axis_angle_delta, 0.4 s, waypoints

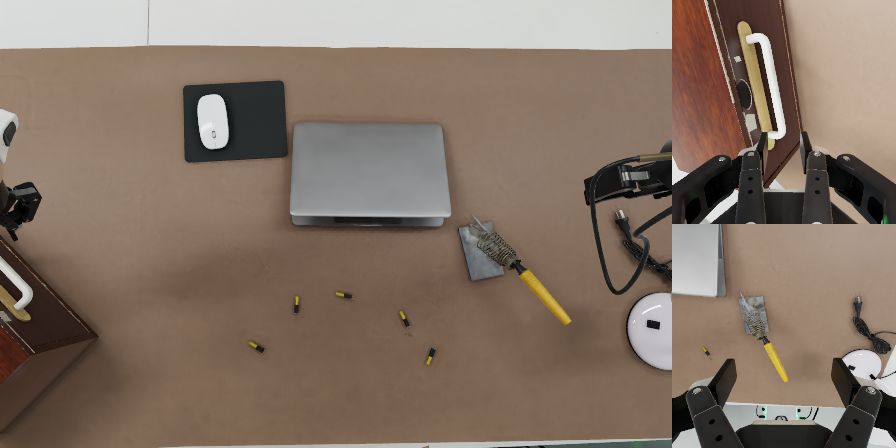R 553 -385 311, -6 -1 -100, 7 -100 1, 88. L 515 474 246, -34 36 -87, 49 -72 -49, 34. Camera 451 4 866, 12 -2 -99, -2 -100 2

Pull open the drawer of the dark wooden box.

left position: -2.2 3.8 -6.9; rotation: 0.71 0.22 0.67 12.9; gripper: 3.4
